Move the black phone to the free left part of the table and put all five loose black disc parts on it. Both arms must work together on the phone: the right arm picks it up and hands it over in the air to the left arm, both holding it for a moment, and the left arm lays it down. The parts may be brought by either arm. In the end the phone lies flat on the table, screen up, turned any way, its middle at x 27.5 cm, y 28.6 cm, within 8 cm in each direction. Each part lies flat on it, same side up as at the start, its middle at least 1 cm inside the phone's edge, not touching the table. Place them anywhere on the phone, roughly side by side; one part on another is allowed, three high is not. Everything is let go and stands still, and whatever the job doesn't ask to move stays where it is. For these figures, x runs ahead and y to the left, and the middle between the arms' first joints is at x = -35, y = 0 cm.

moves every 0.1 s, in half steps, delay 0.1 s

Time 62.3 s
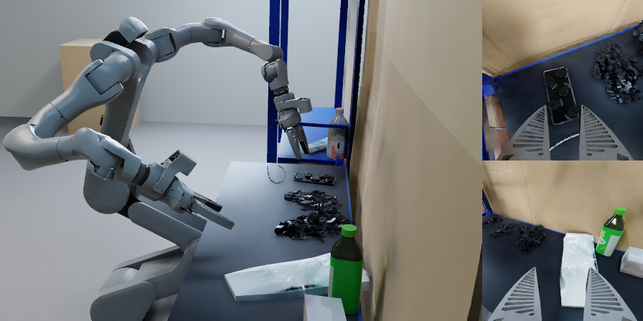C520 R491653575578557527533500405093e363623603 L562674755532593480448500414058e475553812

hold
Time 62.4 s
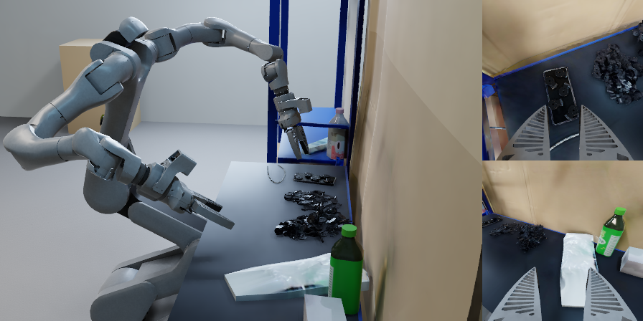C520 R491653575578557527533500405093e363623603 L562674755532593480448500414058e475553812

done
